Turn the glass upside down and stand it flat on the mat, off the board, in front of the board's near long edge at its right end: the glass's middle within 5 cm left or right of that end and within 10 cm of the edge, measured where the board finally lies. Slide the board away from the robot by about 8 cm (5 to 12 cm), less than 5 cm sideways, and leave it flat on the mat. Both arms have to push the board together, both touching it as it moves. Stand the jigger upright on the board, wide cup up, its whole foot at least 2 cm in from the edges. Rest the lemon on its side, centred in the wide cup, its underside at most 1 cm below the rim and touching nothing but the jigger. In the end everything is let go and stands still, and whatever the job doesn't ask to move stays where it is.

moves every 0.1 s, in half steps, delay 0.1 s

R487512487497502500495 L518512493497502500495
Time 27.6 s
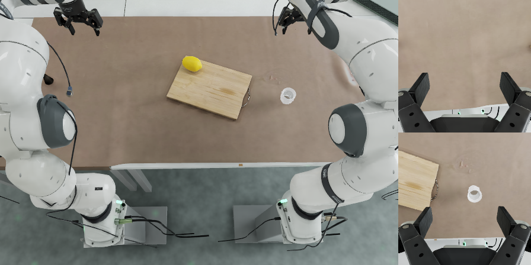C567 R586709436500600496600500500088e603650320 L398711432502600495600498494087e402652316

R476526476497504500495 L535524487497504500495
R459542461494508501489 L556540477494506501489
R446552448493510502493 L569550470493506502494
R438556442493512502487 L573554468493504502488
R438554437494512505493 L574554466495504504494
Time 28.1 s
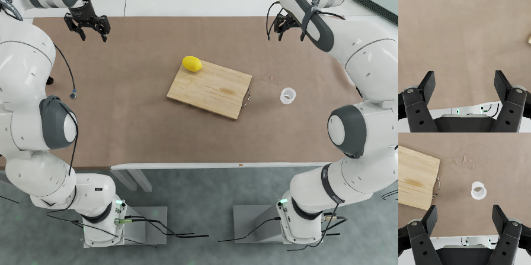C567 R581715432501600492600499498077e602650320 L406716430501600490599498490076e403652316

R437552434495514506487 L572554465496504505488
R438550432495514506494 L571552464496504505494
R440550431496514505487 L568550461496504505488
R440550431496514505493 L565550462498504503494
R440552431495514506488 L565550462498504503488
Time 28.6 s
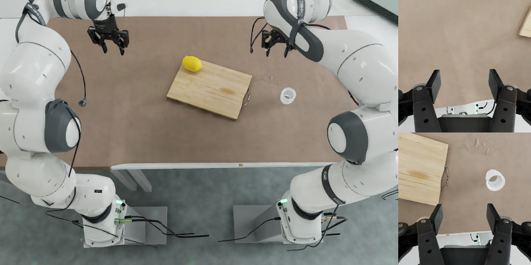C567 R570726423500599486600499492060e601649317 L421727424499599484599498485060e405652316

R441552432495514506493 L566550463498504503494
R443552433495514506488 L568550464498504503488
R442550435496514505493 L570550465498504503493
R440550434495516504488 L570552465498504503488
R440550434495516504493 L570554468496504505493
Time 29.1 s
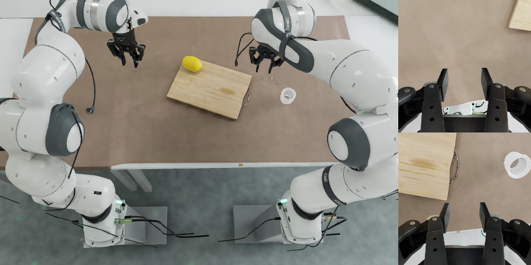C567 R560736413498598481599500487045e600649314 L435736418497598480598499480045e407652316

R440550434495516506487 L570556471495504504488
R442550435495514506493 L572558475495504504494
R444550434495514506487 L573558478495504504488
R444548434495514504493 L573560478496504502493
R443548436495516504487 L574560476494504501488
